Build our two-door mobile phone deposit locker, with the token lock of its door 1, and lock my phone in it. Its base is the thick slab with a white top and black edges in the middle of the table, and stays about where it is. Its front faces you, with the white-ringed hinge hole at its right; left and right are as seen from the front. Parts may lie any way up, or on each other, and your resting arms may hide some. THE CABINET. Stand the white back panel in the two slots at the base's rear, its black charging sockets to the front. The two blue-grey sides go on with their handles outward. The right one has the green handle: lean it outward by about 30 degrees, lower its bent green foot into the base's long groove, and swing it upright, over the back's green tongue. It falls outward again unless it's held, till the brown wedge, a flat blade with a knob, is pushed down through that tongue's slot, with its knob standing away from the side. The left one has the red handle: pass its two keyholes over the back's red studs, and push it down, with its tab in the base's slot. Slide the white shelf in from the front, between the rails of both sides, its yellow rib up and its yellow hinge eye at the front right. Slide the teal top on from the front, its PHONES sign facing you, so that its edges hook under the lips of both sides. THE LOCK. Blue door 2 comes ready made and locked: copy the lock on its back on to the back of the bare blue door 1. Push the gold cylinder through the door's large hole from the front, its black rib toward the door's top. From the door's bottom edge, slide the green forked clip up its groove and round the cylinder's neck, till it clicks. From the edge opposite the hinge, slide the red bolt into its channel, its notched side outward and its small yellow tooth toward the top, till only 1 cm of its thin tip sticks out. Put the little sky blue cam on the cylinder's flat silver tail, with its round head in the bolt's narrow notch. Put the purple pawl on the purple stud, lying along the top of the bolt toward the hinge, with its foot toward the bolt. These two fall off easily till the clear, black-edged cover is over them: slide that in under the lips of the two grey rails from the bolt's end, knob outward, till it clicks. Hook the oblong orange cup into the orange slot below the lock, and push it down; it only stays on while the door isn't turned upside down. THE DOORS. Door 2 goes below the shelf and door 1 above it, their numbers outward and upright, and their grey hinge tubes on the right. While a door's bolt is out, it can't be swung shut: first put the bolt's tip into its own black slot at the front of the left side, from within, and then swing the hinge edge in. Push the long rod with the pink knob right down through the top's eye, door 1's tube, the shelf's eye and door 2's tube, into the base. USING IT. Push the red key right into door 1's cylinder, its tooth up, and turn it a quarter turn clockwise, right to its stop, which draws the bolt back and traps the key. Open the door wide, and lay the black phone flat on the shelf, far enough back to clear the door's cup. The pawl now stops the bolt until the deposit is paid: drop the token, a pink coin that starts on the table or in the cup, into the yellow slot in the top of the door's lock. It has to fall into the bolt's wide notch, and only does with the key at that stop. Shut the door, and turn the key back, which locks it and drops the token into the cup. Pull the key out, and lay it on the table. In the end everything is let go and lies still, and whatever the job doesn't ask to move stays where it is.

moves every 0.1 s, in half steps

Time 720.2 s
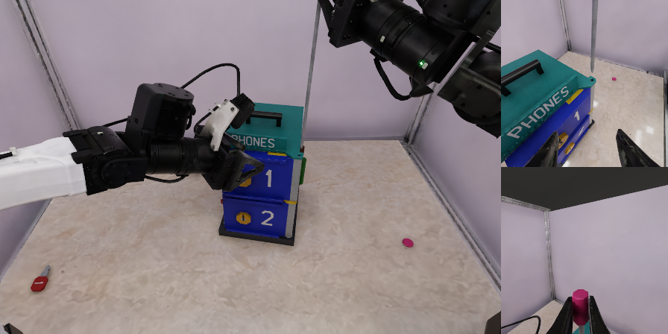C541 R524523373446474580583499556015 L499591364576542549554501416060

R496522500
R497522499
R501512497
R503512496
R501512497
